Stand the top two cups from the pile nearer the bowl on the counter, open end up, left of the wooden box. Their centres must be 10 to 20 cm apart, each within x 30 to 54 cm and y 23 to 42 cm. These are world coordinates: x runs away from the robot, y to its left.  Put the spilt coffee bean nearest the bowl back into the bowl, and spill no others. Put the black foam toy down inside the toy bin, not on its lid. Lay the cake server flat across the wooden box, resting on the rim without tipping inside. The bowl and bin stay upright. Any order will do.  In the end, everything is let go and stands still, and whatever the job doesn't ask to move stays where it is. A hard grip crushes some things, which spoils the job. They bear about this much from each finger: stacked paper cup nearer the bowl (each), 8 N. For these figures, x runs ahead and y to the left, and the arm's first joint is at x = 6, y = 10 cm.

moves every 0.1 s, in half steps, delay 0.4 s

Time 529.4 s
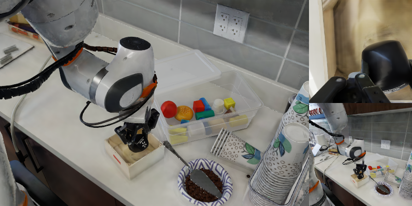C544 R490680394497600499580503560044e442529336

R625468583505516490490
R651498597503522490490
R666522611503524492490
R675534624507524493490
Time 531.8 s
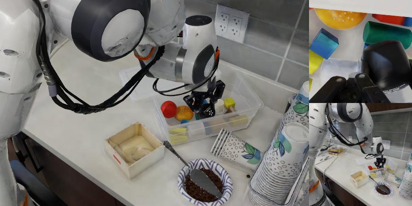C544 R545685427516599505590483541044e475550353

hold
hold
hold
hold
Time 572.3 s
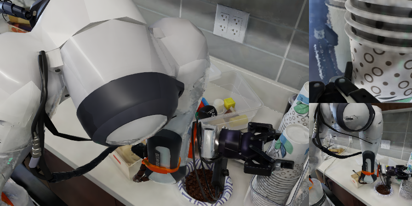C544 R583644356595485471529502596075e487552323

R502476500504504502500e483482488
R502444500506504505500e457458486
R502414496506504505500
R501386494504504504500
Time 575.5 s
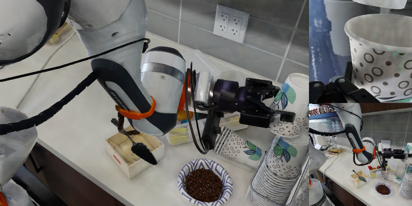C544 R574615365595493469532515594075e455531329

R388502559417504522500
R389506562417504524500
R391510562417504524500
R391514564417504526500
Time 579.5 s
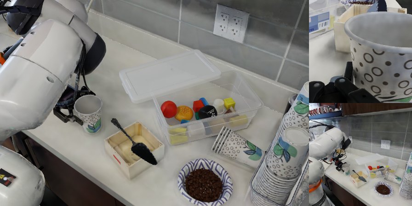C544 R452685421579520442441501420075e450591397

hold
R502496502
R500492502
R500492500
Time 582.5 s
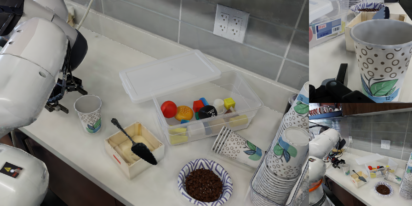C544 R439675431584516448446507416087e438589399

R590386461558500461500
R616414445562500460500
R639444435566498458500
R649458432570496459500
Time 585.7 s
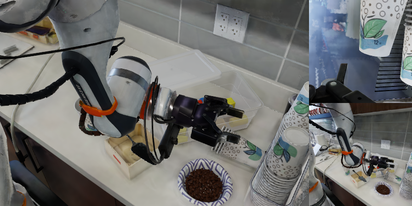C544 R558636363594504466534507594087e452531338

R514512525506494503500
R514512523506494503500
R512510519
R509508511
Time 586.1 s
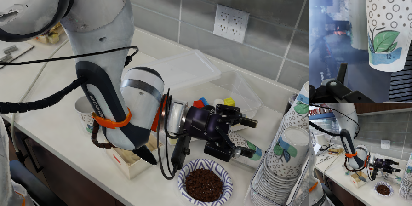C544 R562638359594505467533502594087e455532337

R506508505
R504504500
hold
R500498496
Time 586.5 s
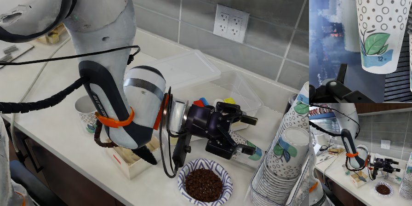C544 R563639362595507469531500595087e456533338

R500498496
R500498496
hold
hold
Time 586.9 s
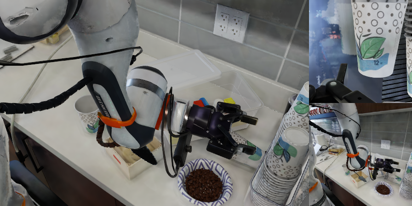C544 R564640363595507469531499595087e457533338

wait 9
R525502492497500492500
R554506485494500481500
R579512476490502475500
R593526471491504473500
R589534475492504477500
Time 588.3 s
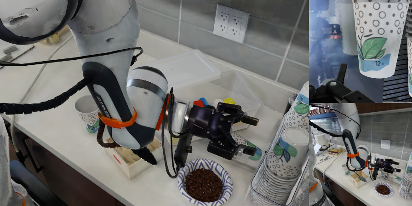C544 R564640362595507470530499595087e459534338

R580534480496504483500
R568526485497502490500e575548495
R558516486499502492500e558536486
R537508490499502494488
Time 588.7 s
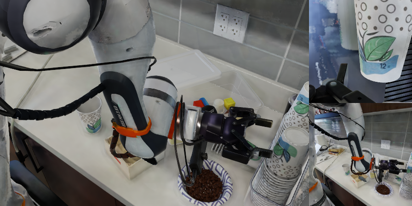C544 R575639358595494470530500595087e466538338

R520506496498504496488
R508506505498502498490
R501506510
R499508508
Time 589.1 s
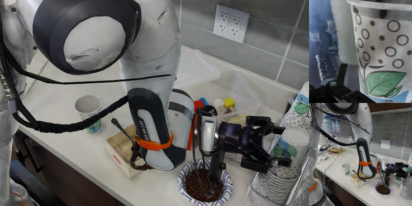C544 R583641355595491470530499595087e474542338

R500508504
R500506502
R502506500
R502504498
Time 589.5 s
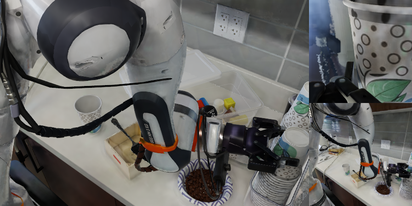C544 R585641355595491470530499595075e475543337

hold
hold
hold
hold
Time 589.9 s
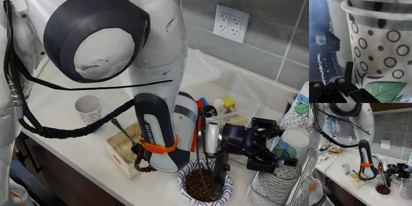C544 R585642355595490470530499595076e477544337

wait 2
R498504500
R498510500
R498512500
R498518500
R500522500e525518486
R500520502e528520481
R502522502
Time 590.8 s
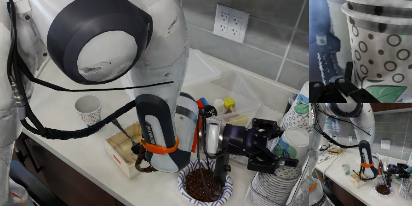C544 R585643355595490469531500595076e477545337

R504524500
R504522500
R504522502e528522483
R504524502e530524479
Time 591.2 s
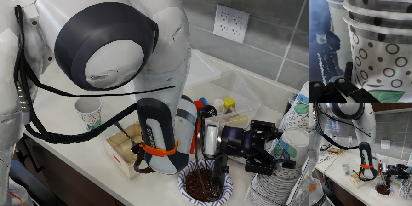C544 R584645355594490469531500595076e479546336

R504524500
R504528500
R502534502
R502536502e533530475
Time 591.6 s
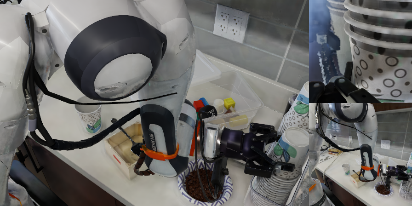C544 R584647355594490469531500595076e482548335

R500500500500500500500
R500500500
hold
hold
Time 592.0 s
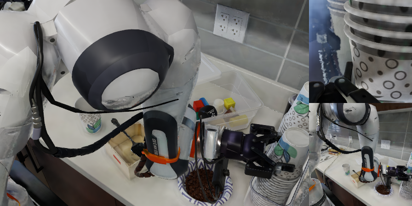C544 R585647355594488469532500595076e484550332

R498502504
R498504502e492496523
Re492496521
hold
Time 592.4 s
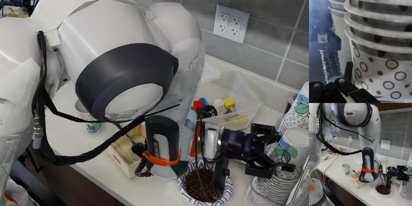C544 R585647355594488468532499595076e485551330

hold
hold
hold
hold
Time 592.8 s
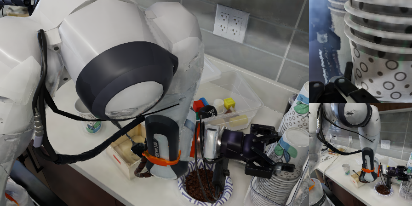C544 R585647355594488468532500595076e485551331

hold
hold
hold
hold
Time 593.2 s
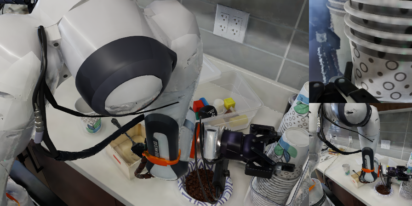C544 R585647355594487469531500595076e485550332

hold
hold
R498506500
R498512500
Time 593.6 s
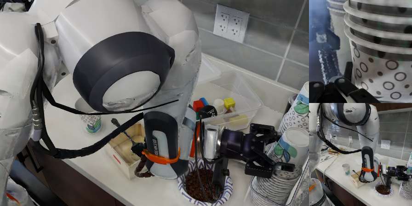C544 R585647355594488469531499595076e484550332

R498512500
R498518502e522520478
R498524502498498500500e529524473
R498524502
R500530502
R498536504498498504500
R498536504e536534461
R498542504e540538458
R497548506497498506500
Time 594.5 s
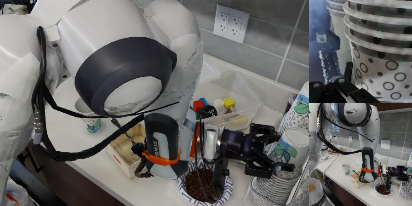C544 R585647355594487469531498595076e485551331

R500500500500500500500
hold
hold
hold
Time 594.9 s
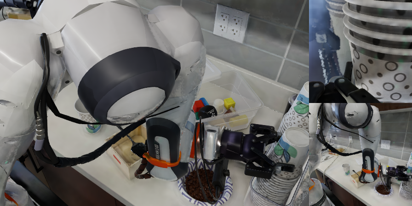C544 R585647355594487469531498595076e486551329

hold
Re499500512
Re497500514
hold
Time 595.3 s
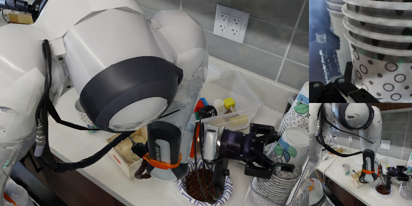C544 R585647355594488469531497595076e487552327

hold
hold
hold
hold
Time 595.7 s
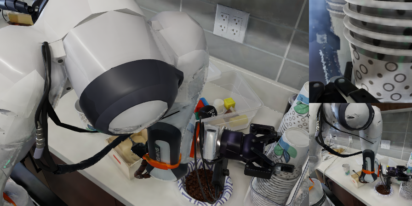C544 R584647355594488468531498595076e487552327

hold
hold
hold
hold
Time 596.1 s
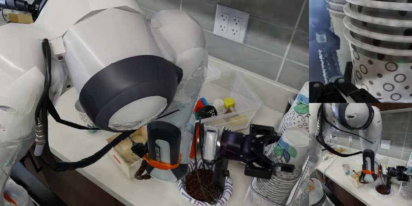C544 R584647355594487469531499595076e487552328

R502486500500500500500
R502472500498500502500
R500440500
R500408498
R496372496e409420481
R492350495494502499500e387410483
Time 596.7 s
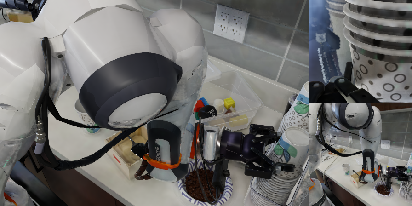C544 R585647356594487470531499595076e486551328

R487342491492502501500
R483340486490500501500
R479382486490500499500
R477424484490500499500
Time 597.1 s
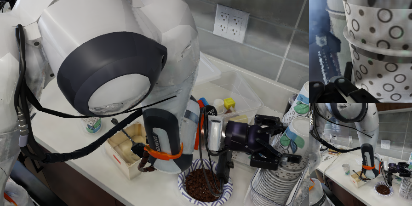C544 R587638357594488469531497595076e480545328

R477466484490502499500
R483490484492502501500
R487498485494504501500
R491496487494504499500
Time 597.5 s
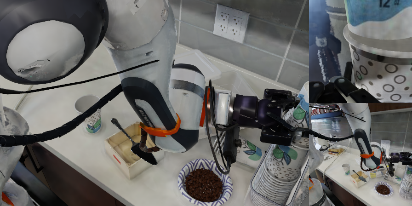C544 R587618358595488470530498595076e465535327

R493492489494502499500
R495490493
R496488496
R496490500
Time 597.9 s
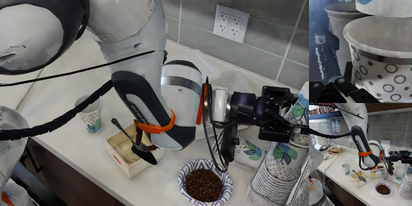C544 R585617357595489470530499595076e461533328

R498492502
hold
hold
hold
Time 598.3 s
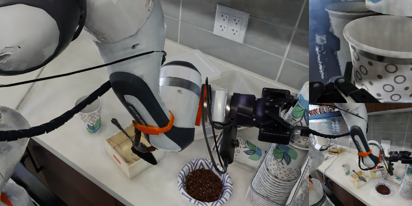C544 R585616355595488470531501595076e461533327

hold
R458502534481502506500
R413502568462504514500
R376504594448506521500
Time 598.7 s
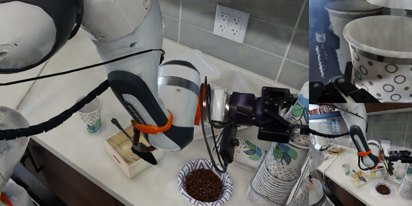C544 R585615355594487470531501595076e460532328

R357498609440504522500
R360496601433504524500
R371498588429504525500
R382504577427504527500
R388508573427504529500
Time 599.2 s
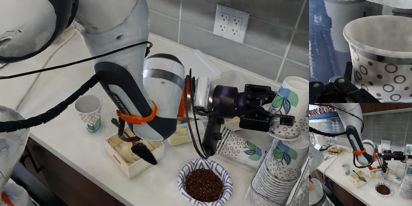C544 R571617367595490470532524592076e455531331

R392510576427506529500
R392510578427506529500
R394512582427504531500
R393518584426504533500
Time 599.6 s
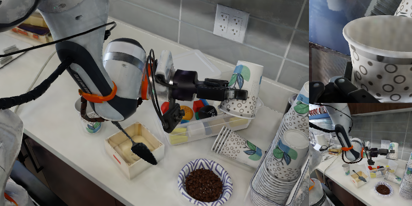C544 R554618379596492471528556578076e447529336

R392522582428506533500
R392526582428506535500
R388534579430508537500e542522542
R386540577430508541500
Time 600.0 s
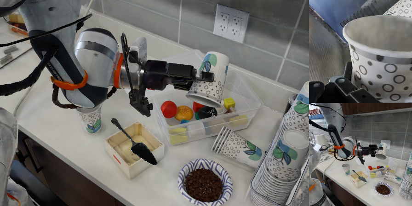C544 R537620389596495472519584550076e443529339

R378544573432510542500
R375546566431510544500
R370552560431510544500
R364556557431510546500
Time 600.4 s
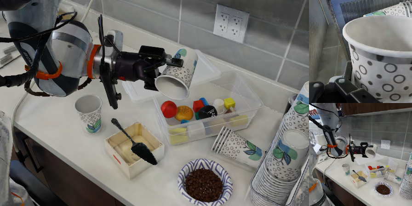C544 R519622399596498472507599514076e443530343

R356560550429510547500
R351564546429512547500
R345566539429512549500e527578611
R340570533431514550500e515584616
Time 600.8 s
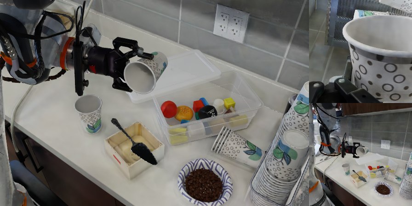C544 R500625406595503469490597478076e447534350

R337570526429514549500
R333570524429514547500
R331572522429514547500
R329574519427516547500
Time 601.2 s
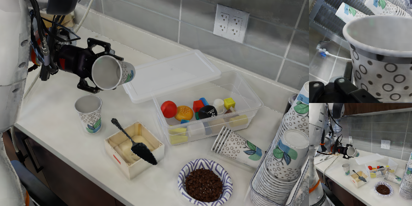C544 R477632410593510464471579447076e450541362

R337578518429516545500
R343582519432516542500e441632609
R368598517442514535500e438632596
R388608515449514527500
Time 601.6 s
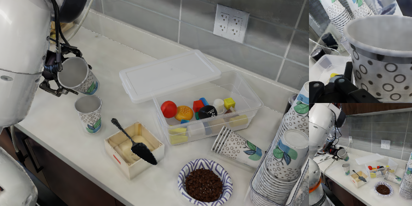C544 R452639412589517458455549425076e448551376

R422626513462512518500
R449638509473512511500
R473650507482512504500
R487658509490510501500
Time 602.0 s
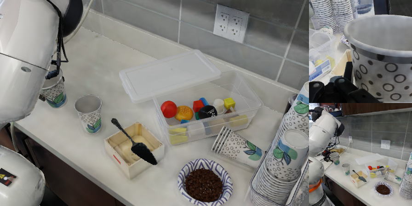C544 R430648413584520450447514416076e442566389

R493640511496506500500e463596531
R495620512e464578523
R493590511
R494572516
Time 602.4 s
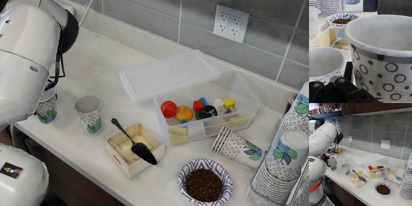C544 R423665413582519445444500417076e436580396

R494550516
R497538514
R499532512
R501528510
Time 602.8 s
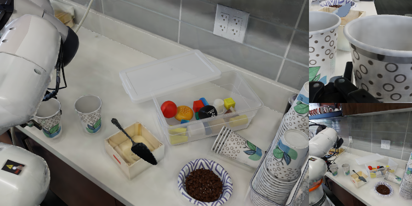C544 R423680412580518443443498418076e434590400

R501528510
R501524506
R500518504
R500510502
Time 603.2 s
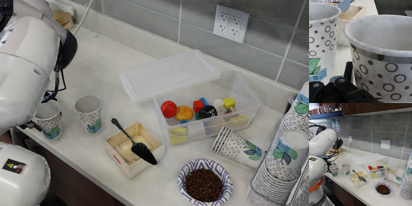C544 R422682413580518443442499418076e432593400

R500508500
R504506500
R504506500
R502502498
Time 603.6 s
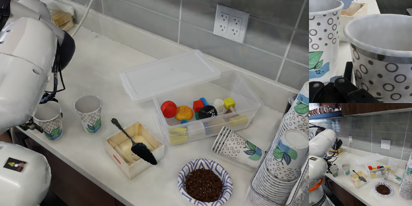C544 R422684414581518443443499418076e431594400

hold
R500494498
R500494498
R500494498
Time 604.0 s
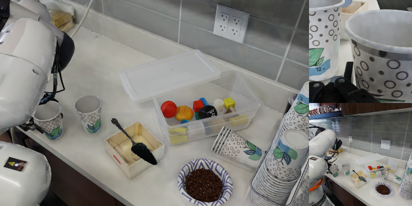C544 R422686414581517443443499418076e430595401

R500494498
R500494498
R500494498
R500494498
R500494498
R502496498
R502496498
R502496498
R500496496
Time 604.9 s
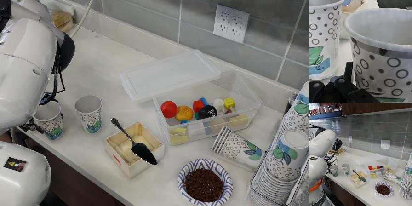C544 R422686414580518443442499418076e431595401

R500496496
R500498496498500500512
R500498498500500500512
R500498498500500500510
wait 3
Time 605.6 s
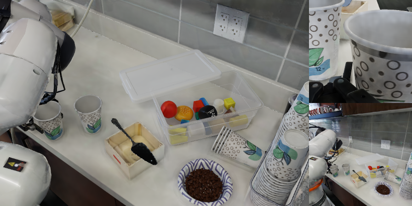C544 R422685414581518443443499418086e431594400

hold
hold
hold
hold
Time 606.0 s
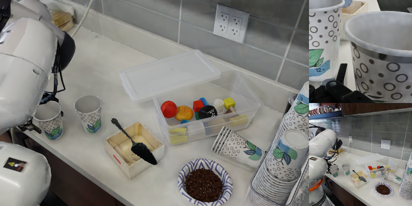C544 R422685414581518444443499418088e430594400

hold
R474496518
R448490535
R426482553
R413474566
R417458570
R427444571494504497500
R449424571494506497500
R465410573494506497500
R481436554494506497500
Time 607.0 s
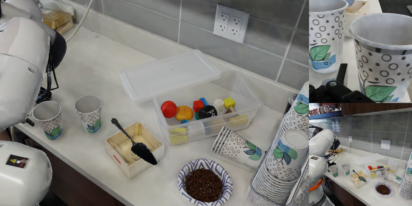C544 R413680422581520445444500417088e423594400

R490464537
R496490522
R501504512
R501508508
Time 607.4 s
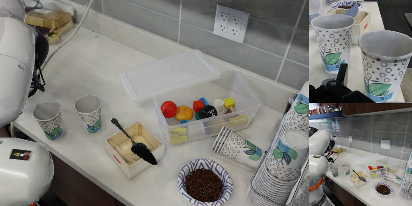C544 R406669430581519444443499418088e415594400

R501508508
R501510506
R499508506
R500506504
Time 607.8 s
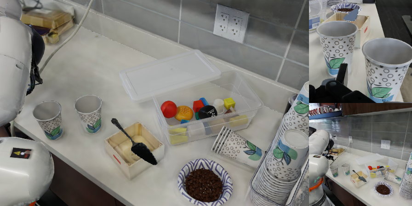C544 R406665432580520443442498418088e413594399

hold
hold
R502496502
R502496500
